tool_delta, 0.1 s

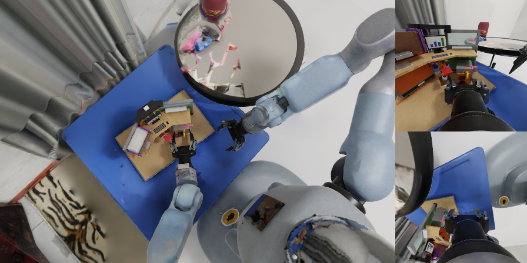R 96 1193 150, -45 87 -20, 41 0 -91, 76. L -59 1253 193, -10 49 87, 99 -1 12, 60. Camera 1304, 0 99 15, 100 0 0

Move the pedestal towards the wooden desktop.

R500500500500500500501 L495499501500500500459
